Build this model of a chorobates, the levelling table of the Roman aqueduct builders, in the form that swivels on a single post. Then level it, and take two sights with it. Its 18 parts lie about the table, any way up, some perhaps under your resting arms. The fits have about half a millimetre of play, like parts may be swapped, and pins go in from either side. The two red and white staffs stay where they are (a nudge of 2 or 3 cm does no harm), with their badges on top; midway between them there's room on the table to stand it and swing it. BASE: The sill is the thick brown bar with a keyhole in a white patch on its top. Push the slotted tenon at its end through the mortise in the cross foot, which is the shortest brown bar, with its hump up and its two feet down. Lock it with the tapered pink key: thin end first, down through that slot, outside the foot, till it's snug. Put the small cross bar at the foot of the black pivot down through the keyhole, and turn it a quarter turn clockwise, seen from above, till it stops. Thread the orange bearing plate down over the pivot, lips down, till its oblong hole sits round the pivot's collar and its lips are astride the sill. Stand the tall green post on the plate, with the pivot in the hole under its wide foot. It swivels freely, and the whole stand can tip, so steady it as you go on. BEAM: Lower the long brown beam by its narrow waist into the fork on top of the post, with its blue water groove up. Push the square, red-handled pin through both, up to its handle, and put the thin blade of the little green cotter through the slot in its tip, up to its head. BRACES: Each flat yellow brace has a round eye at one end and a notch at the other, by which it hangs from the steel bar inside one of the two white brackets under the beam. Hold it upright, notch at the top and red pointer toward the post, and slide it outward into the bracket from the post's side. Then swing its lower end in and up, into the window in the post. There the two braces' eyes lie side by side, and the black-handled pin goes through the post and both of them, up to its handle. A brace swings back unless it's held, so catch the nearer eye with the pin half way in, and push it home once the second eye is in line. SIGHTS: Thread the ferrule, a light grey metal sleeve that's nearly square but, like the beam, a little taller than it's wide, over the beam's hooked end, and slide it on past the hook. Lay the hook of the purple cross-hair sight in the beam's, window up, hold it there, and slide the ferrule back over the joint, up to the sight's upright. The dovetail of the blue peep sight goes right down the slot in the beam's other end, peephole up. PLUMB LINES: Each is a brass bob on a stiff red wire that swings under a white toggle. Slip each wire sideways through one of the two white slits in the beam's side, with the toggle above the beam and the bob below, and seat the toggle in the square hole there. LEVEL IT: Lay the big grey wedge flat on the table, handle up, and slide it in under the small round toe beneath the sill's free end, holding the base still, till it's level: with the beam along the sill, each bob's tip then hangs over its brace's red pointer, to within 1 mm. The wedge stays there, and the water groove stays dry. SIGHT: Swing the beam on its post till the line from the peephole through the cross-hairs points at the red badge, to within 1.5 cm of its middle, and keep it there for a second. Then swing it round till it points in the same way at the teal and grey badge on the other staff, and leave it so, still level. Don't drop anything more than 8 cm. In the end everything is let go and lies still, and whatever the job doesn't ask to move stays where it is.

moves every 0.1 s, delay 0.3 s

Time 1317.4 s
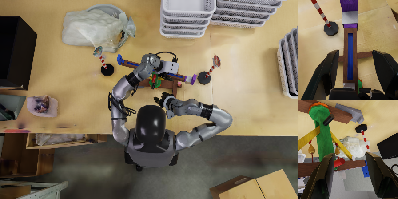C578 R513777322454575547415477453042e580741289 L535768344568572486472508404045e474747318

L502488505504498497500
L501488504503498497500
L501488504503498497500
L502488504504499497500
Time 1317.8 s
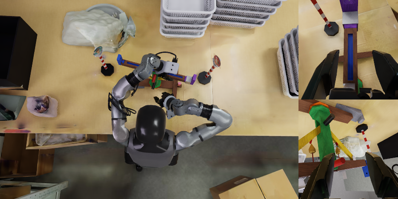C578 R513776322454575548415477454042e580741289 L535768344568572487472509404045e473747318

L502488504504499497500
L502487504504499496500
L502487504504499496500
L502488504504499496500
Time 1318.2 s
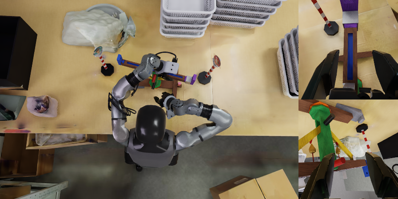C578 R513776322454575548415477454042e580741289 L535768344568572487473509404045e473747318

L502488505504499497500
L502487504504499497500
L502487504504499497500
L502487504504499496500
L502487504504499496500
L499492507504499500500
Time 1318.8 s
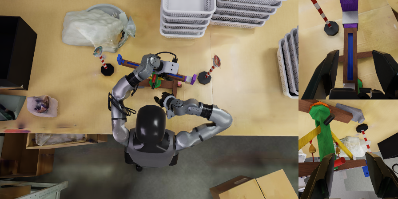C578 R513776322454575548415477454042e580741289 L535768344568572487472509404045e474747318

L495497511503498504500
L491505515503498509500
L489509516503498511500
L490508513503498511500
L492506511503498509500
L494502509503498506500
